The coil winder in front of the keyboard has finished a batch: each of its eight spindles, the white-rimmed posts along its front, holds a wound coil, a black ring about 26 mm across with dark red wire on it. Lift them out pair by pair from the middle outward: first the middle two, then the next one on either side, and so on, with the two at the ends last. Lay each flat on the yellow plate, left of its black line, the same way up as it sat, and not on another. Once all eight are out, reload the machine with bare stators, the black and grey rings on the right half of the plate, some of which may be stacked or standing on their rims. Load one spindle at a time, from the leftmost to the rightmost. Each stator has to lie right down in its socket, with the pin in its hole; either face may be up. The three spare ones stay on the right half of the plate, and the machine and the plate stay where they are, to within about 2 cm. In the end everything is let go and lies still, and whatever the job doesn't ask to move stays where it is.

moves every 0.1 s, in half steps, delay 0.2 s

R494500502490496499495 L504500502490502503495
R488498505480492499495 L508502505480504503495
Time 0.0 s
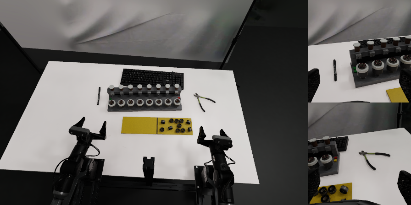C560 R570696326501525597599513496100 L429696336513519597599508486100

R483494511470488498489 L515500509468506506489
R479488516464486497491 L523494512462508507491
R478484524459484493487 L527492518458510507488
R476484530457482493490 L530492522458510507491
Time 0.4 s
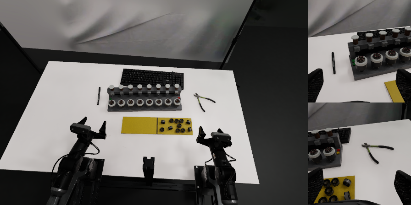C560 R567696327495539592599513500088 L430697336514534593598509482087

R473486540457482491486 L534492528459510509487
R467488546459480491490 L536492534459510509491
R462490555459480493486 L543492541459510509486
R462492561461480491490 L545494547459510511490
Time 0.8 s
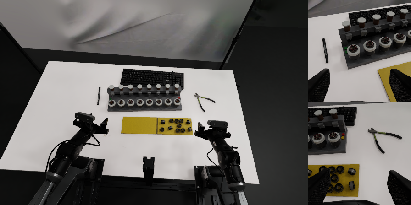C560 R562694333488560579599510507070 L435695340516556581596509474071

R461498567463480489485 L552496548461510511485
R459502571465480488489 L556500550463510511490
R468504556473484490495 L545502539470508508495
R468510556475486490489 L545506541474508506489
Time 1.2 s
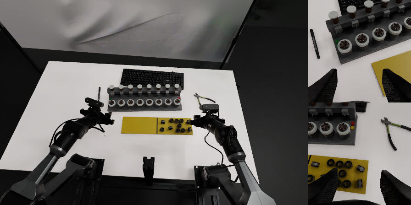C560 R555693343483577562598509516050 L442694348516574565594510467052

R464514559475484490489 L551512543472508508489
R458516565475484488495 L558510548472510508494
R456522565477484488500 L560516550474510508494
R456526565479484489500 L562522550474510508495
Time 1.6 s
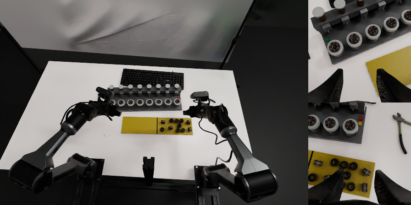C560 R549696353483586548597507522040 L449696355513585552592509462041

R456530563479486489500 L564524548474510508500
R456534559481486489500 L565528546476510508500
R454538557483486489500 L565532542478510508500
R454540557483486489500 L565534542478510508500
